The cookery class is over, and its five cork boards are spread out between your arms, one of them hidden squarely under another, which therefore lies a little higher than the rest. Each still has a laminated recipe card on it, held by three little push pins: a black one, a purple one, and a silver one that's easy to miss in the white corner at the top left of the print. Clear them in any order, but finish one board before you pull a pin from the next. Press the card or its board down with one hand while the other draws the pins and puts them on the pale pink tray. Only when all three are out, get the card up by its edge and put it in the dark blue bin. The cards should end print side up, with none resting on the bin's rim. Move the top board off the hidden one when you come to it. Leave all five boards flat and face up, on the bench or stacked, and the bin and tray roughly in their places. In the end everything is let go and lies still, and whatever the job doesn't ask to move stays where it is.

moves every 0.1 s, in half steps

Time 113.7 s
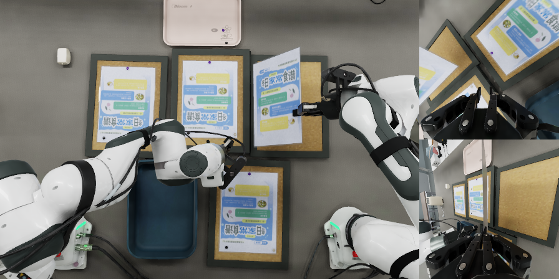C585 R563752292442582499582558501002e620647185 L511793265527595512442526423026e405662227

R450468456498506498499 L390472503498474500500
R448472454500506498499 L386472503498472502500
R446472452500508500499 L380472503498470502500
R440472450500508502499 L370474505496468502500
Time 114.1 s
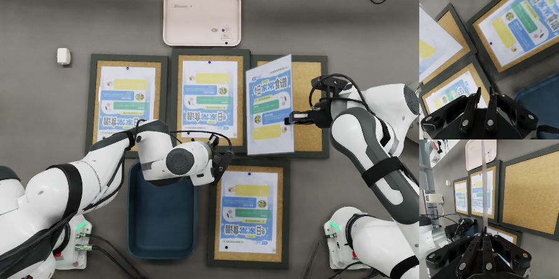C585 R555748285444583499583556502002e620649178 L500793266524596512454523414026e400658225

R452476462500508502499 L390474503500476502500
R462482472500508502499 L384472505500474502500
R470484480500508504499 L382472505498470502500
R472486484498508504499 L372474505496466502500
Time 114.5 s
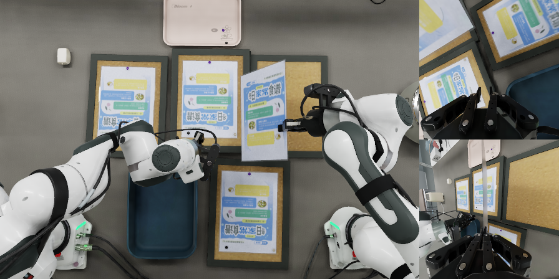C585 R551745280445583500583555502002e620650172 L488793268521597512465519408026e395655222

R476490490498506504499 L390476503500474502500
R480492494498506504499 L384476503500474504500
R484494500498506504499 L380476501500472504500
R486494502498508504499 L370476503498468504500
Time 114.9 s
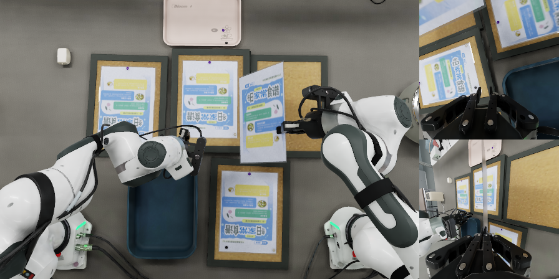C585 R550745279445583499583555502002e620651171 L479793269519598512476516404026e391653219

R486494502498508504499 L386478501500474504500
R486494502498508504499 L382476501498474504500
R490496502500506504499 L378476501498472506500
R494496504 L366478501496468506500
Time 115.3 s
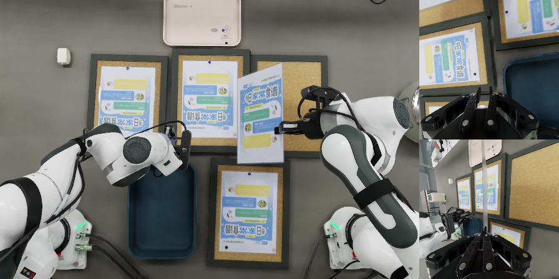C585 R548744278443582499582557499002e620651171 L466792272516598510492512401026e386650215

R500498506 L386478499498476506500
R504500506 L382478499498474506500
R504502506 L378478497498472506500
R504502504 L368480499496468506500
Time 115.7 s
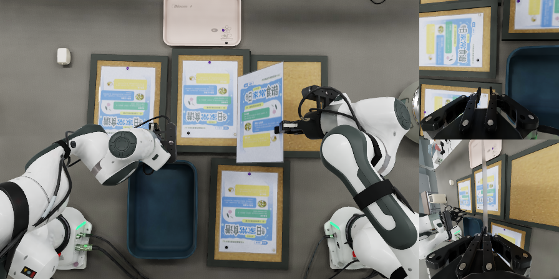C585 R548744279443582500582557499002e620651170 L454792274512599509505508400026e382648211

L388480495498476506500
L384478495498474506500
L382478493498472506500
L372480493496466506500
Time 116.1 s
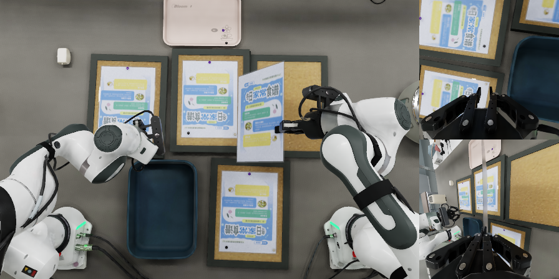C585 R548744279443582501582557498002e620651170 L442792276509599507518506402026e379647208

L392480491498474504500
L388482489498472504500
L386484489496470504500
L376486489494466504500
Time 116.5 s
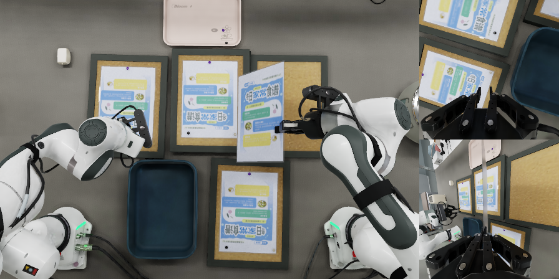C585 R548744279443582501582557498002e620651170 L430792278506600505532503405026e375647206

L396484487496474504500
L396486487498472504500
L394490485496470504500
L388492483496468504500
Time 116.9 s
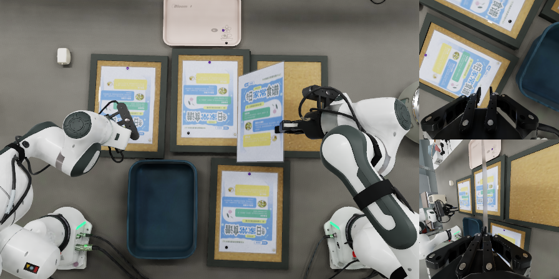C585 R548744279443582501582557498002e620651170 L418792280504600503545501411026e373646204

L404492483498476504500
L412494482498478504500
L422496478500480504500
L426498478500480504500
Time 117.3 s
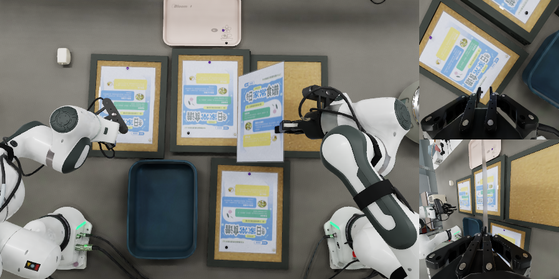C585 R548744279443582501582557498002e620651170 L409794281503600501555499416026e372646204

L430498478500482506500
L434498480500486506500
L442496480500490506500
L446498480502492506500
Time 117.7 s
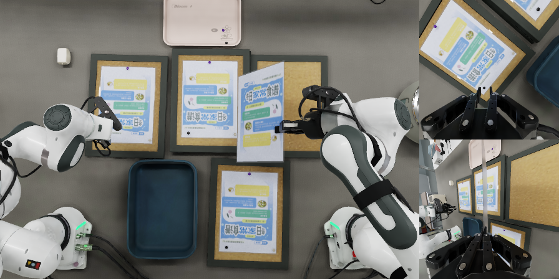C585 R548744279443582501582557499002e620651170 L404795281502600500561498421026e371646205

L450502478502492506500
L452504478502492506500
L454508480502492504500
L458506482502496504500
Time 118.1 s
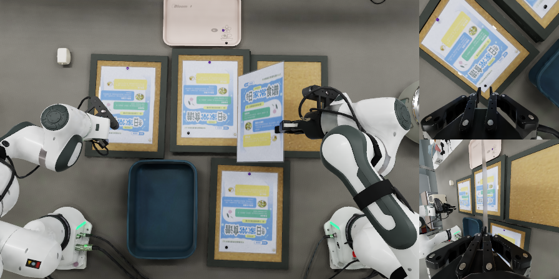C585 R548744279443582501582557499002e620651170 L402795281501600499564498423026e371646205

L464504482
L468502482
L470502482
L472502482
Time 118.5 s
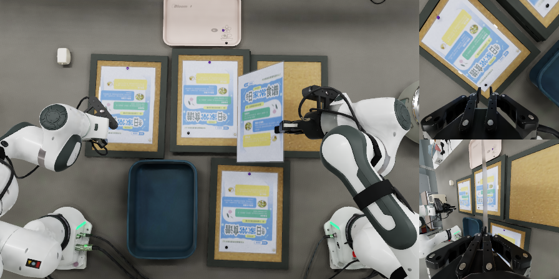C585 R548744279443582501582557499002e620651170 L401796281501600499565498424026e371646205

L472502484
L476500486
L482496490
L490492494
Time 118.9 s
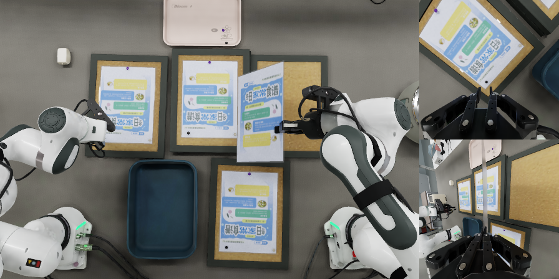C585 R548744279443582501582557499002e620651170 L398797279499600499565499424026e370646204

L496488498
L500488500
L500492500
hold
